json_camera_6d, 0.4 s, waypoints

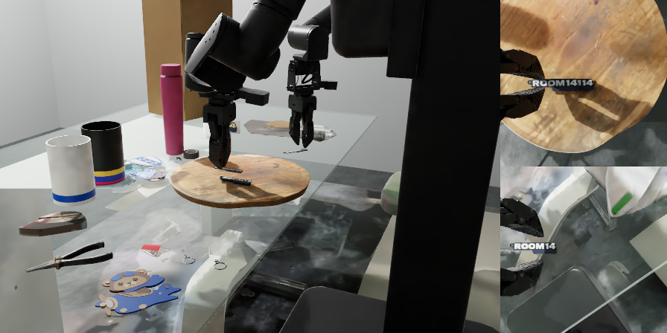R 165 -72 1611, 0 94 33, 50 29 -82, 38. L -78 -5 1292, -1 94 34, -40 30 -86, 13. Camera 481, 1 -94 -33
{"right": {"position": [0.165, -0.072, 1.611], "rotation": [0.864, -0.162, 0.477, 0.504, 0.286, -0.815], "gripper": 0.038}, "left": {"position": [-0.078, -0.005, 1.292], "rotation": [0.916, 0.143, -0.375, -0.401, 0.305, -0.864], "gripper": 0.013}}

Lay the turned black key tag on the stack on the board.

{"right": {"position": [0.163, -0.062, 1.613], "rotation": [0.864, -0.162, 0.477, 0.504, 0.284, -0.816], "gripper": 0.038}, "left": {"position": [-0.057, 0.015, 1.290], "rotation": [0.915, 0.140, -0.378, -0.403, 0.304, -0.863], "gripper": 0.007}}
